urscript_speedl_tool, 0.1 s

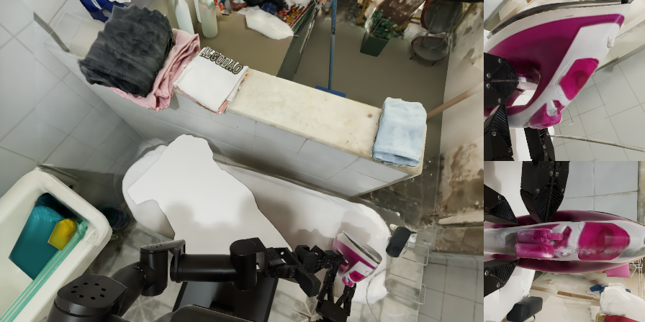R 347 927 -95, 46 17 87, 88 0 -47, 45. L 324 890 -54, 94 34 3, -15 48 -87, 0. Camera 1012, 0 95 31, 100 0 0

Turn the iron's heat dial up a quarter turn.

speedl(in_tool([0.000, 0.000, 0.000, 0.00, 0.00, 0.00]), a=5) # right
rq_move(255) # right
speedl(in_tool([-0.018, 0.001, 0.001, -0.01, 0.00, 0.04]), a=5) # left
rq_move(255) # left
